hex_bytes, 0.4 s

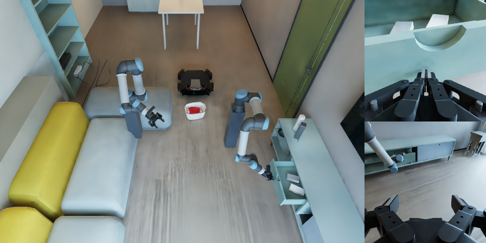R -193 1540 1358, 76 48 -45, -48 -6 -88, 85. L 885 2083 1125, 79 58 -21, -26 1 -96, 1. Camera 2311, 0 74 67, 100 0 0

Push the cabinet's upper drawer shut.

800800800800800800000A646DDB6E800800800FFF
